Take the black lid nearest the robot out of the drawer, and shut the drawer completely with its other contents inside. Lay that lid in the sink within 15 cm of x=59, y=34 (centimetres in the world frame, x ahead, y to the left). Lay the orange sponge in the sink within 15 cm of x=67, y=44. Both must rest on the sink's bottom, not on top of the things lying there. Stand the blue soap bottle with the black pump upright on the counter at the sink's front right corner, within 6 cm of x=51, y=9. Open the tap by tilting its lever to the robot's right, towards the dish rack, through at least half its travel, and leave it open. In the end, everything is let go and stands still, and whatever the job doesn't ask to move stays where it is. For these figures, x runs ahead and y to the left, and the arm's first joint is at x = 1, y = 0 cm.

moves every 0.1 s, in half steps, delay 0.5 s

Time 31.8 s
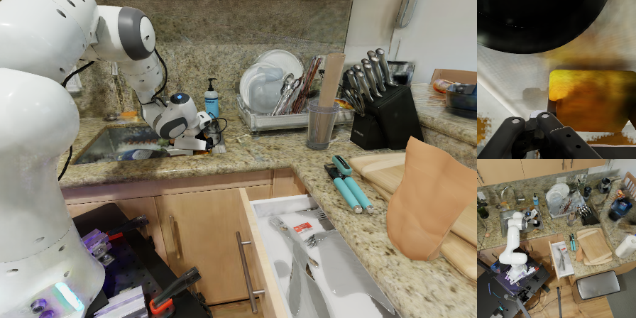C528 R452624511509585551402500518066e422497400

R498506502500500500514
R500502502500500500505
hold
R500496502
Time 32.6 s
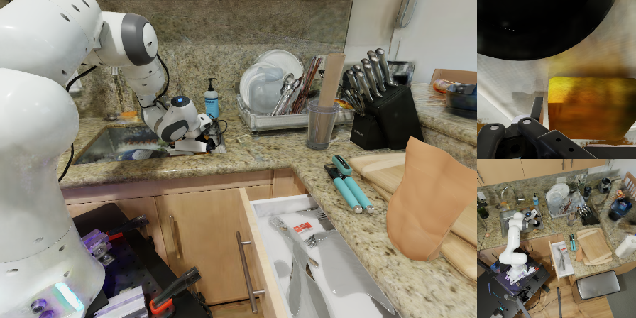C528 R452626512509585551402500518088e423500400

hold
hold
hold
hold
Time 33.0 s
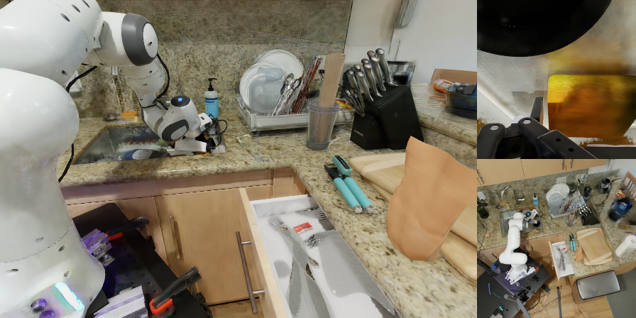C528 R452625512509585552402500518088e423500400

hold
R499488496
R497476491
R494448485
R491422478
R483392479502496500500
R475372482502494502500
R470350485502492500500
R470334487502488500500
R476326488502488502500
R487324490500488502500
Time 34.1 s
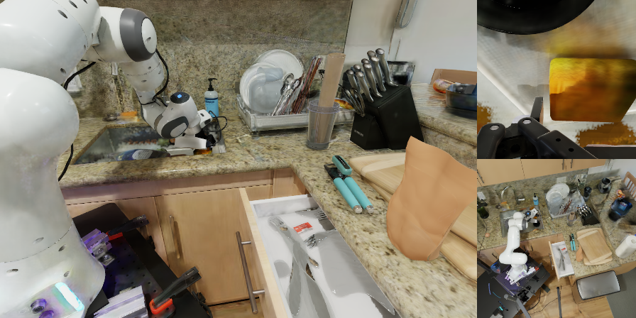C528 R452620514510584553402500518088e423496399

R508332491497488504500
R521344495497488504500
R536366500496490501500
R550384506496492501500
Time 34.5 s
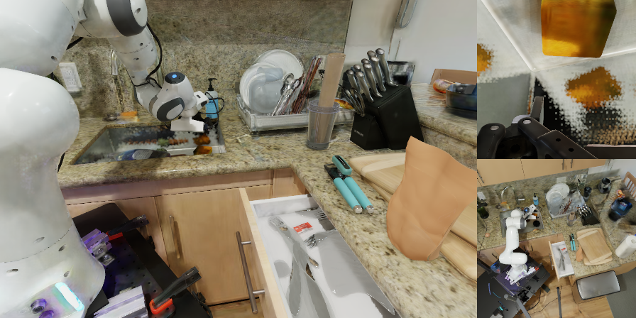C528 R449598517509581559401500515088e421483394

R557412511496494501500
R560432518496494501500
R548458516495496503500
R535474512493496503500
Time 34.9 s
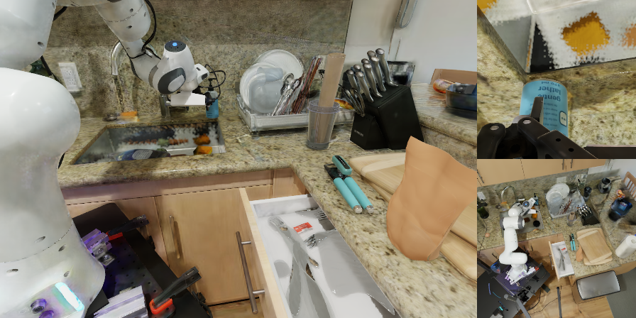C528 R451572521506579562400500509088e421470386

R517488509496496501500
R505498507
R497504506
R497506504
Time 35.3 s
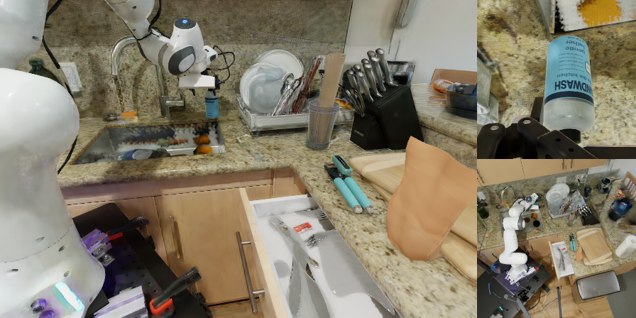C528 R460557523505578562400501507088e423466383

R497506504
R497504504
R497502504
hold
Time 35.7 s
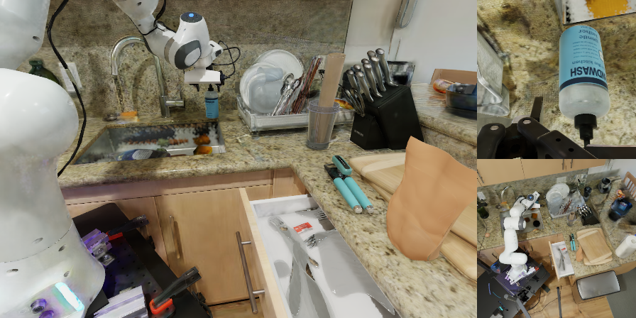C528 R464554524504579561400500506088e424466382

hold
hold
hold
hold
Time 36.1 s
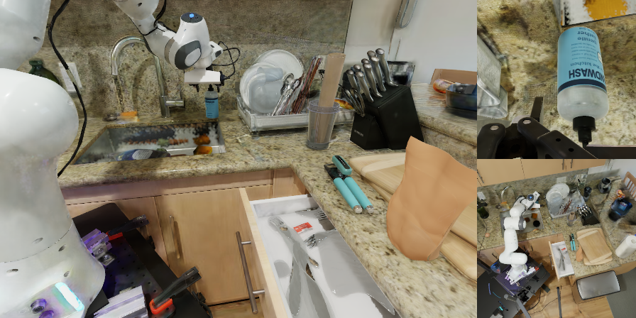C528 R463555524503579561400500506088e424466383

hold
R499504506
R500508514
R503520533
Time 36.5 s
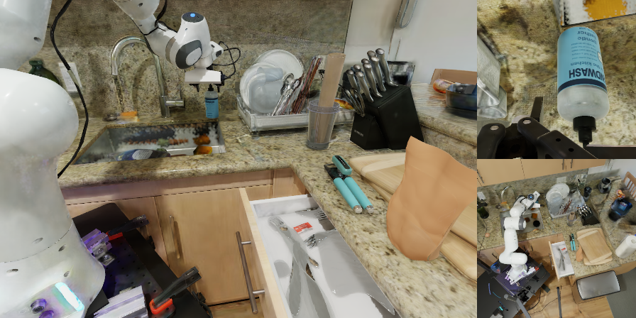C528 R463555524503580560400500505088e424467383

R505528547
R505538558
R506544562
R505546558
R506546554
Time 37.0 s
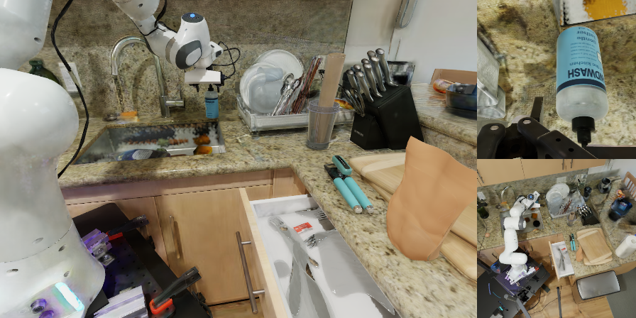C528 R463555525503580560400500505088e424468384

R506544550
R507542546
R506534537
R507524532
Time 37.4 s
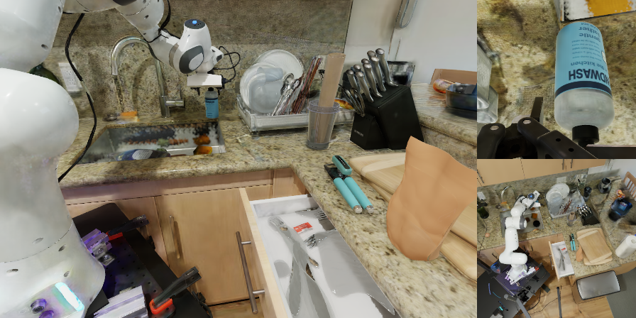C528 R463561531502580560400501503088e425474389

R507512521501504504460
R506502515501504504460
R507498509501504504460
R507496505499504504460
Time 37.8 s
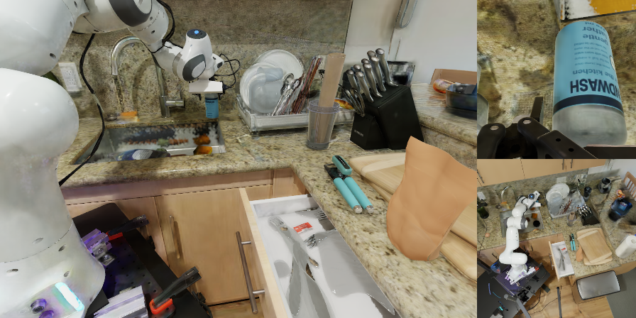C528 R463568537503580560400501503088e426483393

R506500501499504504460
R504500501499504504460
R504500501501504504460
R504500501502504502460
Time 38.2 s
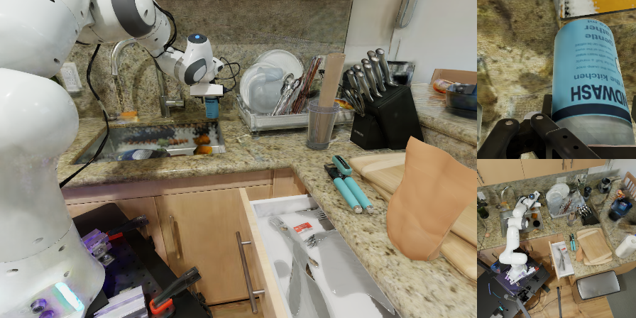C528 R463570540503580560400502502068e426487396

hold
hold
hold
hold
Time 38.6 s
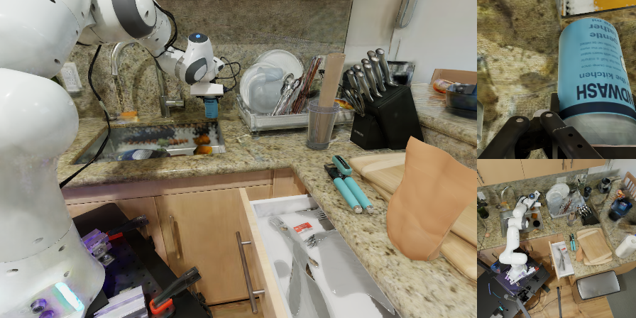C528 R464570540502580560400501503062e426488396

R500488500
R500474498
R501450492
R503428484
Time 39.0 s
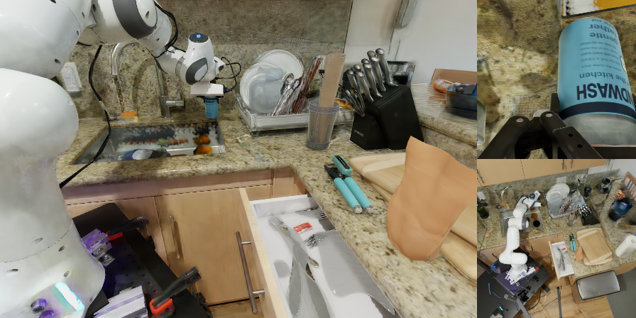C528 R464570540502580560400500504062e427488396

R501420480
R500424476
R496444473
R495464471
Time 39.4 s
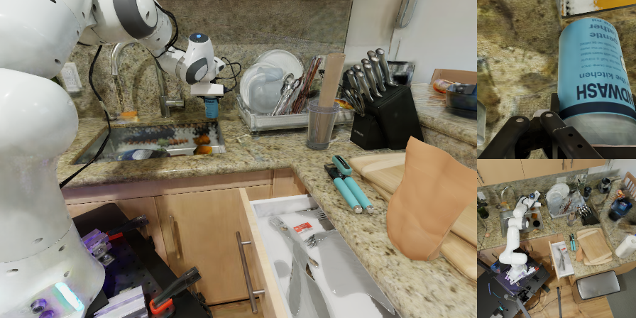C528 R464570540502580560400500504062e427487395

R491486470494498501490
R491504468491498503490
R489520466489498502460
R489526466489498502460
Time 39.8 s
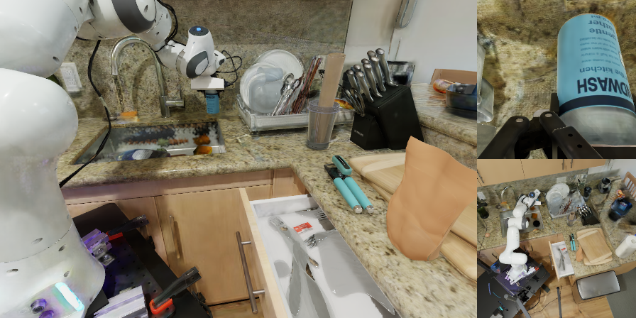C528 R465562541503578562400500505062e427485394

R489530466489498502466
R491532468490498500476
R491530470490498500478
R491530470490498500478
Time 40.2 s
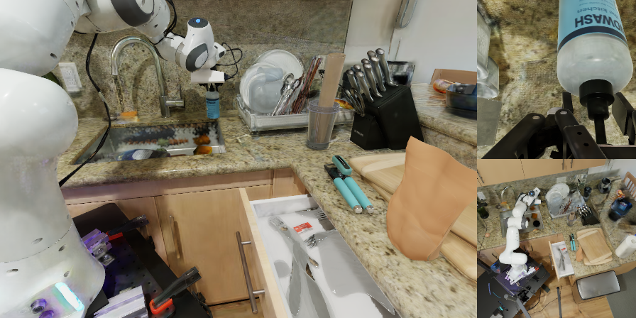C528 R466555542503577564400500505038e427482393

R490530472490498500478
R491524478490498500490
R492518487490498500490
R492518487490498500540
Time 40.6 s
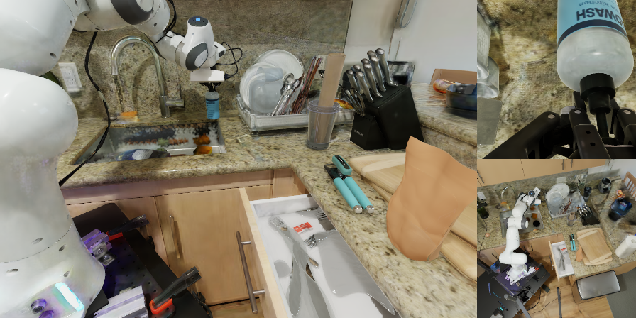C528 R466555541503577563400500505022e427481392

R492518487492498501540
R494518487492500501540
R494516489494500501540
R495512491496500499540
R497508493496500499536
R497502495498500500526
R498498500500500500516
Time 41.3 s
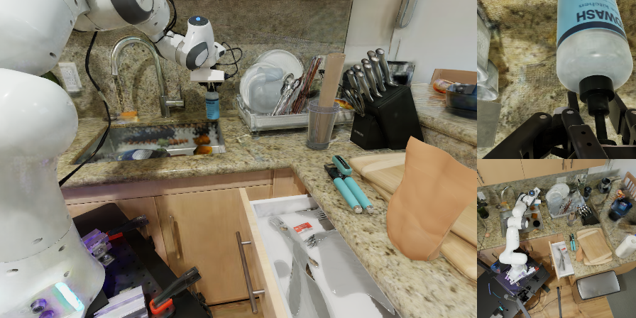C528 R465556540503578562400500504038e427481392

R498496500500500500506
R500496500
hold
hold
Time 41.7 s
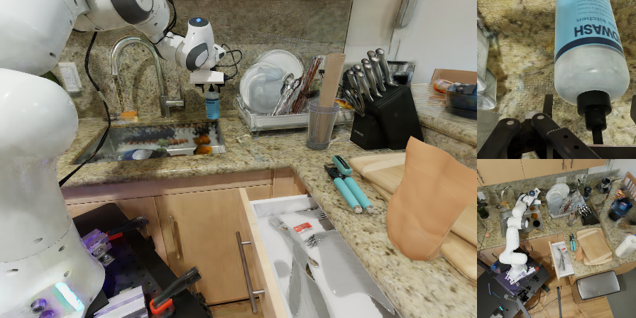C528 R465558539502580560400500504077e427481393

hold
hold
hold
hold
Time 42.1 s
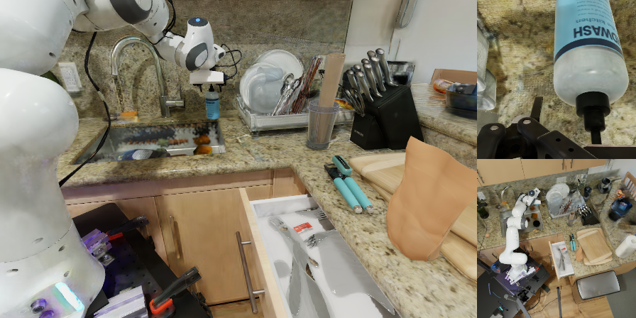C528 R465558539502580560400500504088e426481393

hold
hold
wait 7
R501504494
R500508488
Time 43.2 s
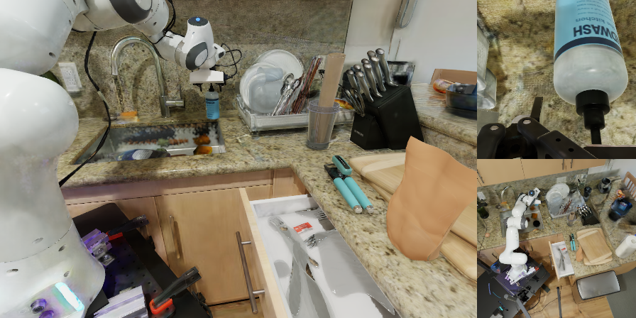C528 R465557539502580560400500504088e426481392

R502518472
R503528458
R503538458
R502544464
R501546484
R499548504505498497500
R499538516505498497500
R502534523507498495500
R506524523507498495460
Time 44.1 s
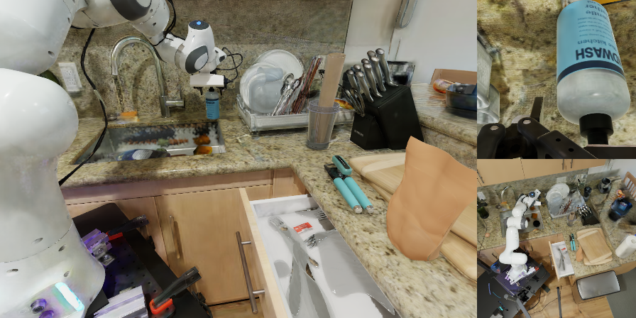C528 R465562535502581559400499505088e427480392

R506514523507498495460
R507508521507498495460
R507506519507498497460
R505506517507498497460
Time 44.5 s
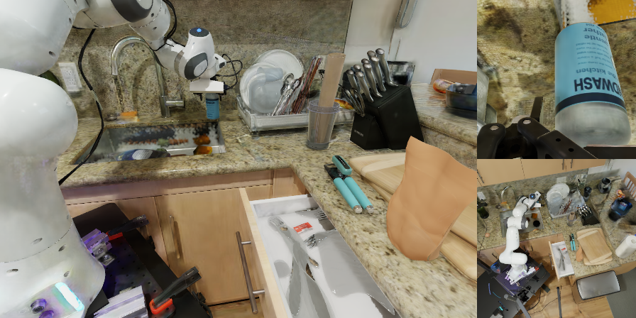C528 R465567534502582558400498505088e427480392

R505508517507498497460
R506508515507498497460
R506508513505498497460
R505508507
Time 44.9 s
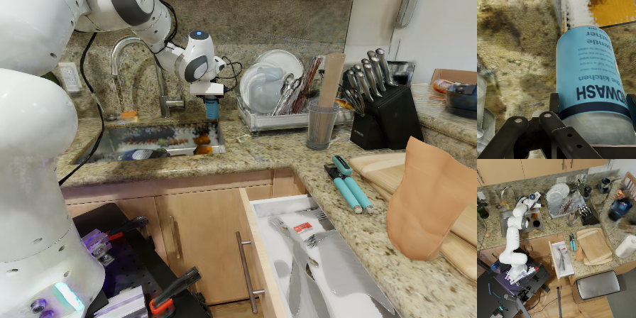C528 R465569534502582558400498505062e427482393

R504508503
R502508500
R501508496
R501496494
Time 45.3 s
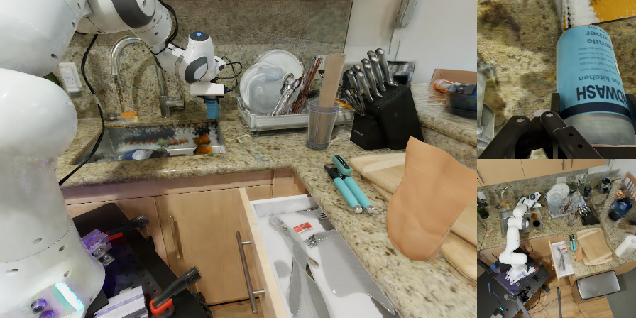C528 R465569536502580560400499505061e427483393

R499482492
R501458484
R502434478
R502428474
